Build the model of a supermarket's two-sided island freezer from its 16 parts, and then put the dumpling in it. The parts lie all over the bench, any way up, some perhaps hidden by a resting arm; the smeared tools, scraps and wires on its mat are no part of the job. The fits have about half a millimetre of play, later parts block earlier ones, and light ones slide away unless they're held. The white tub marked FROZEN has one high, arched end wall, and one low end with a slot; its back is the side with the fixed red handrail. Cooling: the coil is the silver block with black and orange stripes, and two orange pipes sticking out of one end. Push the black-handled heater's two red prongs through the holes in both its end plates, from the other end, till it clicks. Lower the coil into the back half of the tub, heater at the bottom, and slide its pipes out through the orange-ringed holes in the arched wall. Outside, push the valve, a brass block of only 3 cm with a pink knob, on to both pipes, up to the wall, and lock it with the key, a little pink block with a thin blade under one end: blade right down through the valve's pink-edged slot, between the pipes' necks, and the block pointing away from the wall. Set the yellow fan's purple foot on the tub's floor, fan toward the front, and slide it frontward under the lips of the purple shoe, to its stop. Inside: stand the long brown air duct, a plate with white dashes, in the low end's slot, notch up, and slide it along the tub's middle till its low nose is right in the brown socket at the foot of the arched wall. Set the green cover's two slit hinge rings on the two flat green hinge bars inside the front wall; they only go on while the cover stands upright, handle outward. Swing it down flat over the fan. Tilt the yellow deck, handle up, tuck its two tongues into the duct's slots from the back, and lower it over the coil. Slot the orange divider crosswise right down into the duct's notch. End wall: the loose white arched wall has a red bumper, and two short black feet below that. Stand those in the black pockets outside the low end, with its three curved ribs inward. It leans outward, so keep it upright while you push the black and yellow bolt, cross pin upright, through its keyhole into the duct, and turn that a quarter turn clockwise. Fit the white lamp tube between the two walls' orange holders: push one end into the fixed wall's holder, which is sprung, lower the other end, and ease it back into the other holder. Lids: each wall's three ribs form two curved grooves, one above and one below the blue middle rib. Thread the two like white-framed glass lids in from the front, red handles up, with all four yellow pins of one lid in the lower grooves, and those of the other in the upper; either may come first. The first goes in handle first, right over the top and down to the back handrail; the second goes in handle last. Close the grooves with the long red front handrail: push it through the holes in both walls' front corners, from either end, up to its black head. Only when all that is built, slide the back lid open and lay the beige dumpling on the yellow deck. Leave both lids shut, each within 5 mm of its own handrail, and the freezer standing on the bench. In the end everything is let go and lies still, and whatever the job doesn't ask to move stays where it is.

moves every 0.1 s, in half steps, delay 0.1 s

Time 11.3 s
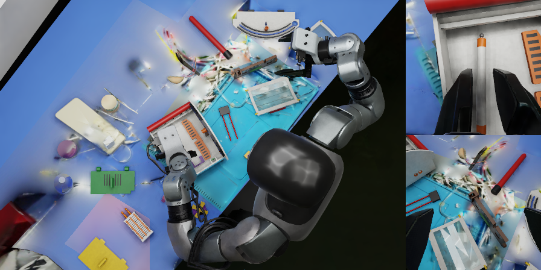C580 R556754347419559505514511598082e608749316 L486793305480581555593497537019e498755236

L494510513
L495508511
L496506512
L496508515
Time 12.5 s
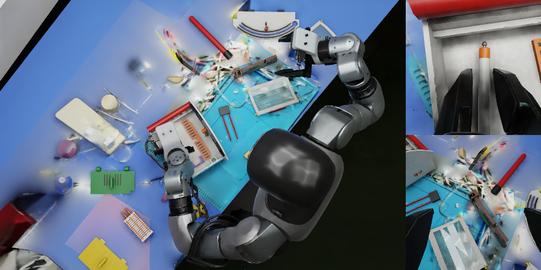C580 R556754347419559505514511598082e608749316 L484797309480580556593497537019e498756239

L501498502500500500481
L501498502500500500491
L499500503500500500491
L499500503500500500491
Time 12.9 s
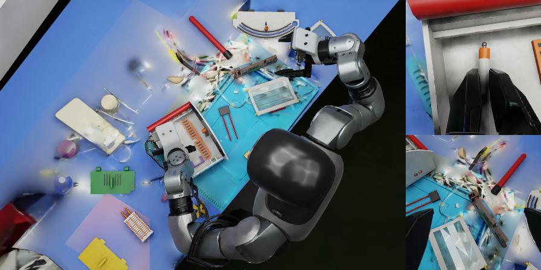C580 R556754347419559505514511598082e608749316 L484797309480580556593497538009e498756239

L501488497
L503478493
L504466492
L504464492
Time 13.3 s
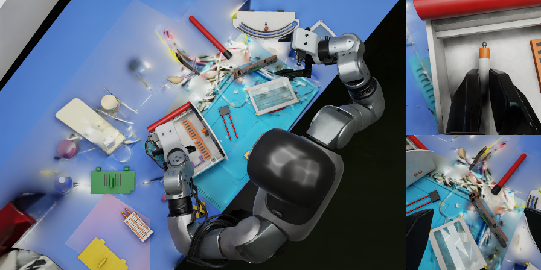C580 R556754347419559505514511598082e608749316 L484796308480581556593497538009e498756239

L502474496
L500484500
L498492501
L498494501
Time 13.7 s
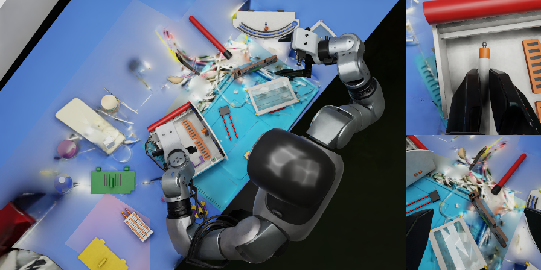C580 R556754347419559505514511598082e608749316 L485792307480581556593497538009e497755238

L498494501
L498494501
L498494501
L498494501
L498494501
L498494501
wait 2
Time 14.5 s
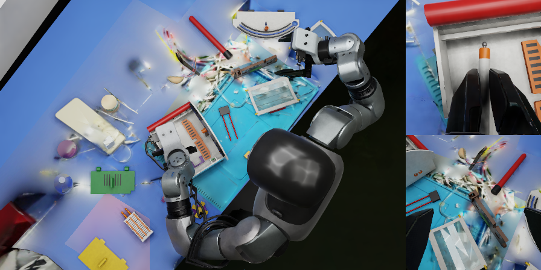C580 R556754347419559505514511598082e608749316 L485792307480581556593497538009e497755238

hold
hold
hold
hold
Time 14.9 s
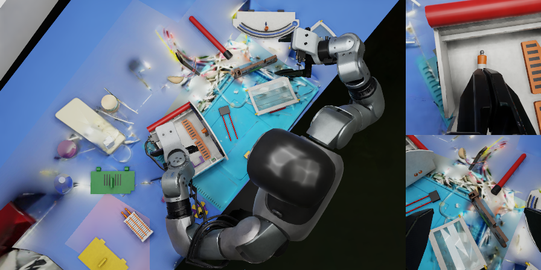C580 R556754347419559505514511598082e608749316 L485792307480580556593497538000e497754238

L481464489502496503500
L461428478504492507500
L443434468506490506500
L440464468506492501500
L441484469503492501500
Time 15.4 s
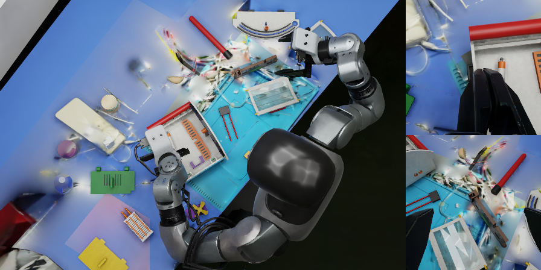C580 R556754347419559505514511598082e608749316 L478783304474578556591500542000e494751235

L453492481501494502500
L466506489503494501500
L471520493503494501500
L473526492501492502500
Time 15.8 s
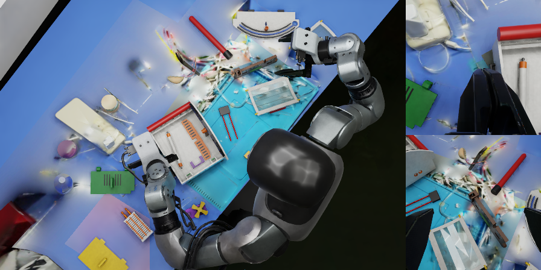C580 R556754347419559505514511598082e608749316 L470782300473578556590499544000e493748232

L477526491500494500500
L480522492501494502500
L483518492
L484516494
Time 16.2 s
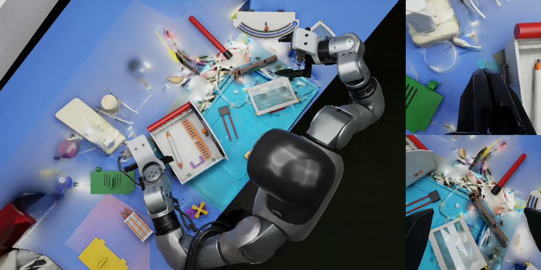C580 R556754347419559505514511598082e608749316 L467785299471578556588499547000e494748231

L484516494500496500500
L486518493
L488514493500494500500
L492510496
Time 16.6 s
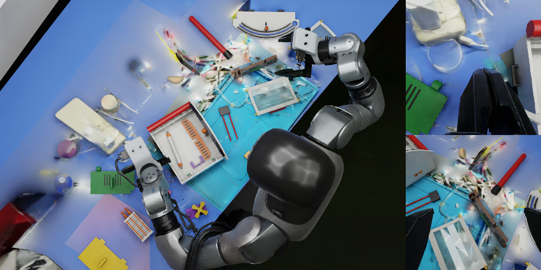C580 R556754347419559505514511598082e608749316 L465787298470578556588499548000e494748231

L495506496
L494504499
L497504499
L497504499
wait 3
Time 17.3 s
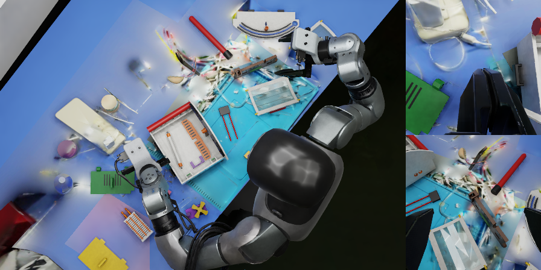C580 R556754347419559505514511598082e608749316 L464788297470578555587499549000e494749231

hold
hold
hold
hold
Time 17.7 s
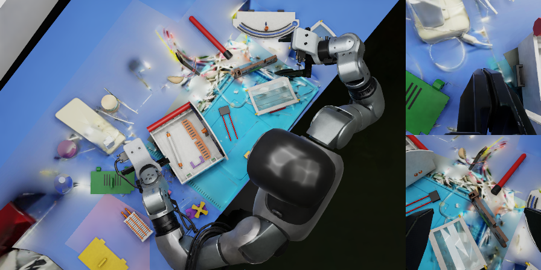C580 R556754347419559505514511598082e608749316 L464788297469578555587499549000e494749231

L527488494491504494514
L554476488483508489509
L563472489482512488505
L568480498483512489509
L569492502483510489510
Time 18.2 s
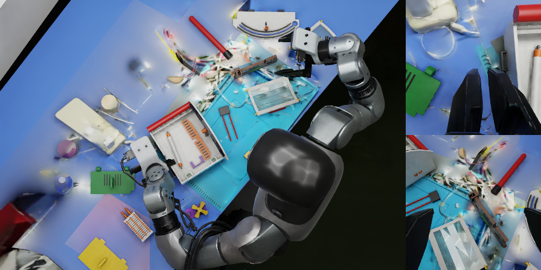C580 R556754347419559505514511598082e608749316 L470786296473582550588500548009e493748231

L568496505486510490505
L552494502490510492500
L542502506490510492500e492488513
L534508508488510493500e491486516
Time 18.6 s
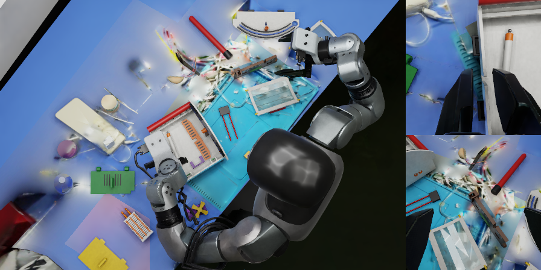C580 R556754347419559505514511598082e608749316 L481785297480588544590499544018e494750236

L527514508488506493500
L522514504491504494500
L521510506493504493500
L516506506494504494500
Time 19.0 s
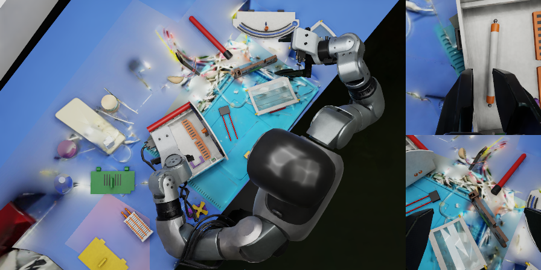C580 R556754347419559505514511598082e608749316 L485787298484591539591499540018e493748238

L517506508494504494500
L516508506495504496500
L512504504496504498500
L507500503
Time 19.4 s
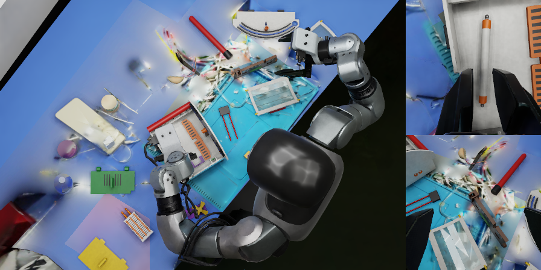C580 R556754347419559505514511598082e608749316 L487789299486592536592498539018e493749240

L504498502
L504498502
L504496502
L504496502
L504496502
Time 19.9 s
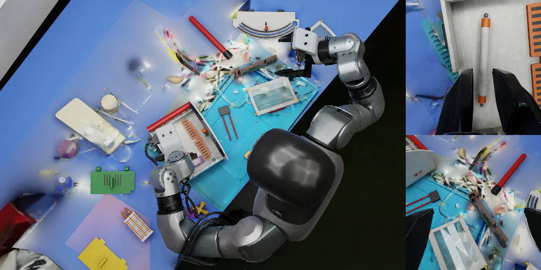C580 R556754347419559505514511598082e608749316 L488789298486593535592499539018e493749241

L502496503
L502496503
hold
hold
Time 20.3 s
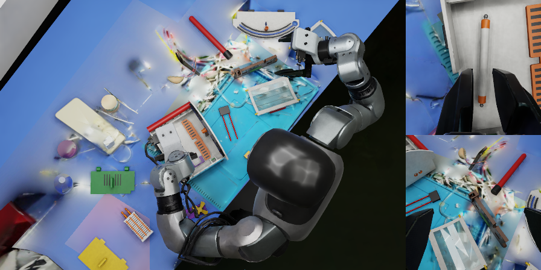C580 R556754347419559505514511598082e608749316 L488789299486593535592499539018e493748241

hold
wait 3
L502512506501502497500
L502524511
L495532511
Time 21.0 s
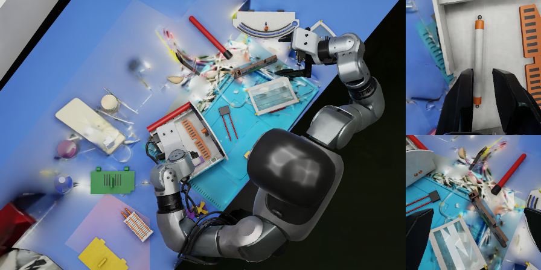C580 R556754347419559505514511598082e608749316 L489789299489593536593497538018e493748241

L492530506
L491526504
L494518502
L495516503
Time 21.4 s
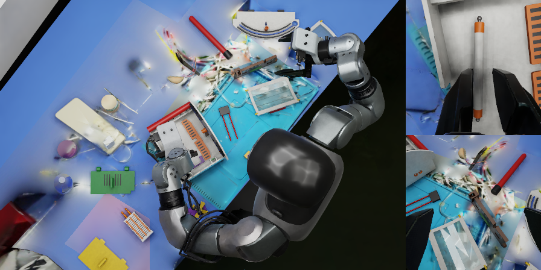C580 R556754347419559505514511598082e608749316 L488794301489593536593497537018e494750243

L495516503
L494518506
L494518506
L495516503
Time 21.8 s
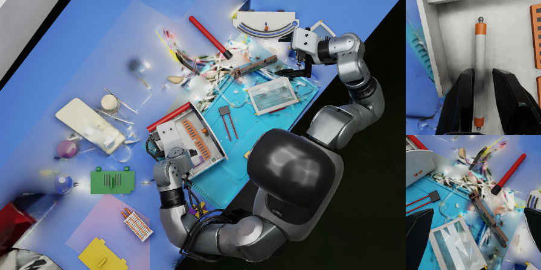C580 R556754347419559505514511598082e608749316 L488796302489593536593497537018e494751244

L496510501
L497506499
L498504501
hold
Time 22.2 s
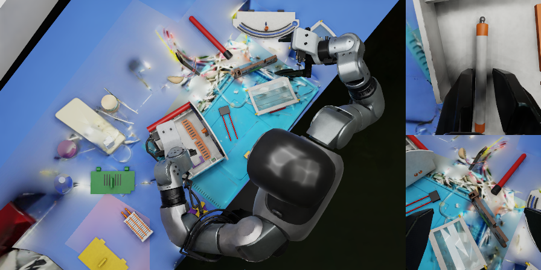C580 R556754347419559505514511598082e608749316 L488798302489593536593497537018e495751244

hold
L498502501502498499482
L498502501503498501482
L499502498500500500491
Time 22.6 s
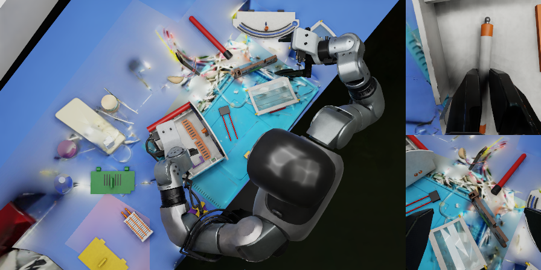C580 R556754347419559505514511598082e608749316 L488798302489593536593497537009e495751244

L499502498500500500491
L499502498500500500491
L499488496
L501474494
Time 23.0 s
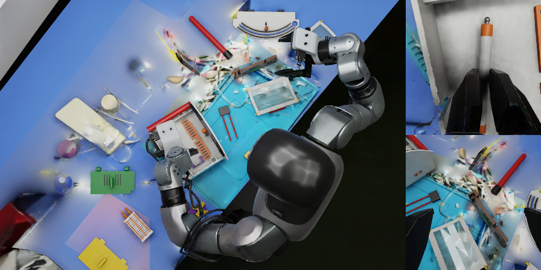C580 R556754347419559505514511598082e608749316 L488798303489593536593496537009e495751244

L502464492
L501462494
L499474496
L499486498
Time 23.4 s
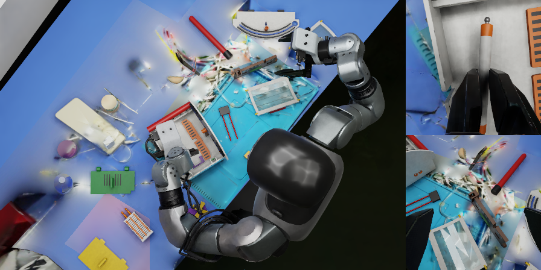C580 R556754347419559505514511598082e608749316 L488793302489593536593496538009e494750244

L496494498
L496496498
L496496498
L496496498
L496496498
L496496498
L496496498
L496496498
L496496498
L496496498
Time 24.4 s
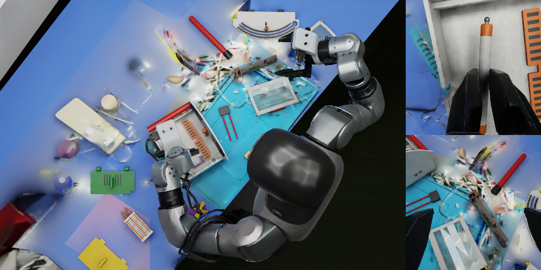C580 R556754347419559505514511598082e608749316 L488792302489593536593496537009e493749243

L496496498
L480476499504490499491
L464454500511478495491
L448448491509478496491
L437454482506482498491
L436480468498490501491
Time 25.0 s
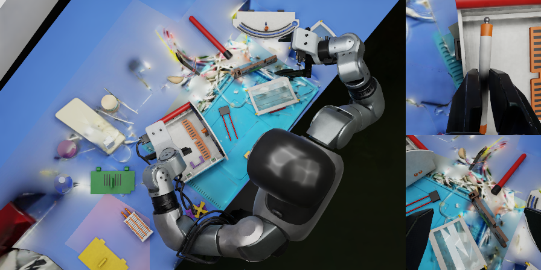C580 R556754347419559505514511598082e608749316 L481785301486591539589494546009e492747242

L443506458494498502491
L449516459491500504491
L460522472493498504491
L471528481495494503491
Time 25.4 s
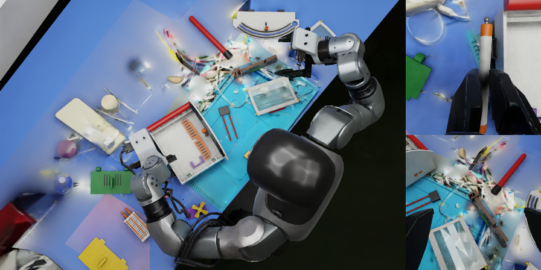C580 R556754347419559505514511598082e608749316 L473785295486592536588495548009e490743239

L477530487498494504491e498492487
L479524490499494503491e497490488
L484520494
L487516499503496501491
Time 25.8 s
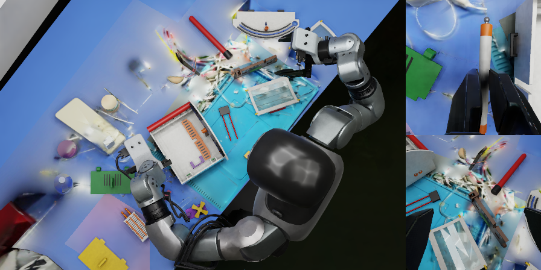C580 R556754347419559505514511598082e608749316 L469790293484593534587497550009e490742238

L483514497502494503491
L485514496501494502491
L486516493
L489510495
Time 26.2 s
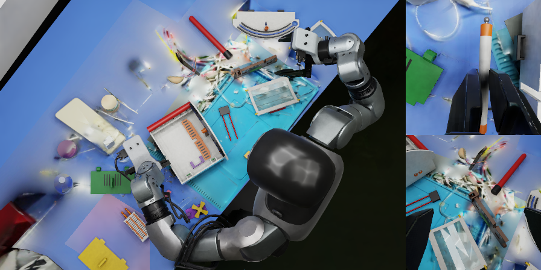C580 R556754347419559505514511598082e608749316 L468792292484592535586496551009e490742238

L492506498
L493504497
L494502499
L496500501
